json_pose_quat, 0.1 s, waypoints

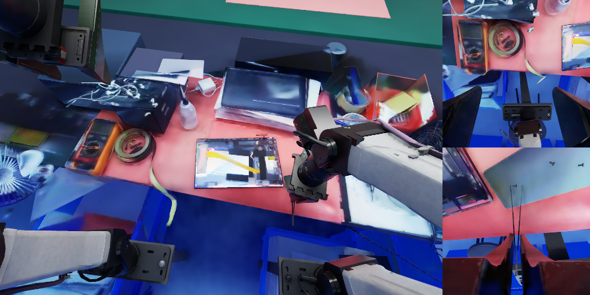R 179 -166 36, 7 -3 -100, -21 -98 1, 8. L 273 270 313, 47 -1 -88, -3 -100 0, 87. Camera 34 7 542, 47 5 -88, 10 -99 -1
{"right": {"position": [0.179, -0.166, 0.036], "rotation": [0.009, 0.994, -0.106, 0.037], "gripper": 0.008}, "left": {"position": [0.273, 0.270, 0.313], "rotation": [0.002, 0.971, -0.015, 0.240], "gripper": 0.087}}

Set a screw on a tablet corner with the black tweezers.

{"right": {"position": [0.182, -0.166, 0.036], "rotation": [0.008, 0.993, -0.106, 0.043], "gripper": 0.007}}
